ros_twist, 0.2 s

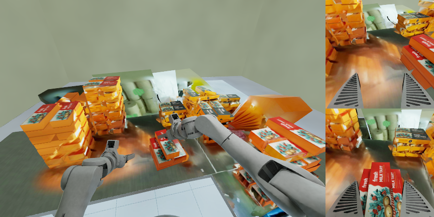R 536 -2 207, 65 27 -71, 38 -92 0, 119. L 413 261 162, 75 0 -66, -1 -100 -1, 119. Base. Camera -113 26 781, 86 0 -50, 0 -100 0

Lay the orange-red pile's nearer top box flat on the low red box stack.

finished: true
